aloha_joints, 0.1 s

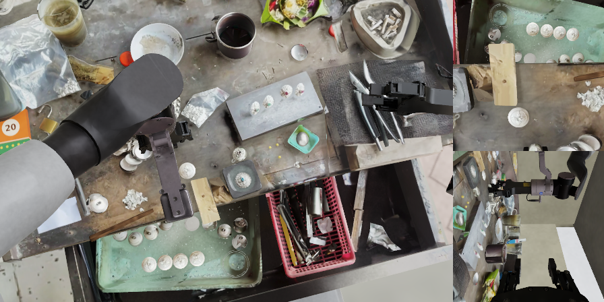R joints 56 68 -101 -70 -57 -41 -69, 403 -258 287, 36 93 0, 0 0 100, 40. L joints -87 17 119 -71 11 -30 -56, 451 79 155, 1 0 -100, -2 100 0, 19. Camera 179 44 1116, 23 -6 -97, -26 -96 0
[-1.524, 0.298, 2.069, -1.239, 0.196, -0.527, -0.978, 0.27, 0.971, 1.187, -1.758, -1.229, -0.991, -0.714, -1.200, 0.56]

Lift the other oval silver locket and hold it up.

[-1.524, 0.300, 2.070, -1.244, 0.196, -0.523, -0.978, 0.00, 0.971, 1.187, -1.758, -1.229, -0.991, -0.714, -1.200, 0.57]
